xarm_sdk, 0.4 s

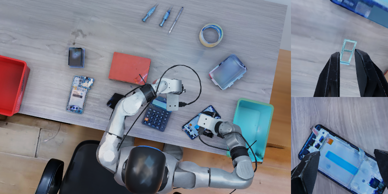R 195 -193 59, 8 57 -82, 99 -16 -1, 66. L 304 -42 54, 1 2 -100, -23 97 2, 15. Camera 177 39 1498, 5 1 -100, 20 -98 0
right.set_servo_cartesian([195.5, -192.6, 59.4, -179.3, -34.9, 80.3])
right.set_gripper_position(678)
left.set_servo_cartesian([303.6, -41.7, 53.7, 179.1, 0.8, -166.9])
left.set_gripper_position(153)

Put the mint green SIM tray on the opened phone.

right.set_servo_cartesian([195.6, -192.3, 59.4, -179.4, -34.9, 80.5])
right.set_gripper_position(676)
left.set_servo_cartesian([278.7, 46.1, 79.5, 179.4, 0.8, -145.5])
left.set_gripper_position(0)
